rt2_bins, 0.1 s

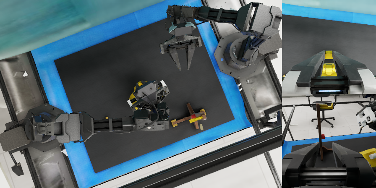R 15 -171 274, -97 16 -18, 16 99 0, 21. L 11 5 252, 78 13 -61, 17 -99 0, 13. Camera -108 43 1361, 7 -2 -100, -35 -94 0

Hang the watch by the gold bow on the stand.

0 127 128 128 128 128 128 163 120 127 132 129 121 128 255
